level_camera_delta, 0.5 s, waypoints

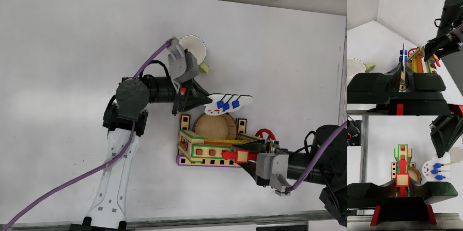R 239 503 -123, -83 55 6, 7 0 100, 31. L 166 510 15, 100 -2 4, 2 -51 -86, 6. Camera 702, 16 98 -6, 99 -16 0

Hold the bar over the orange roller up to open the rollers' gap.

R499488501502501502488 L523529503444502497494
